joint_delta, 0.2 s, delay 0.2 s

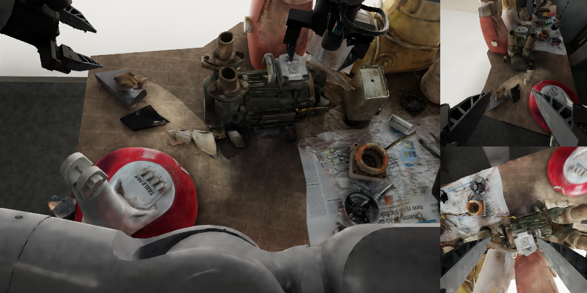R joints 3 -73 -6 -75 14 -19 89, 408 7 238, -17 5 -98, 23 97 1, 82. L joints 159 11 -150 -70 -45 -1 -81, 405 400 272, 17 -58 -79, -96 -26 -1, 72. Camera 2 200 838, 37 -3 -93, 0 -100 3

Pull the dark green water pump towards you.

R504403425603501335456501 L470606569544469452485499
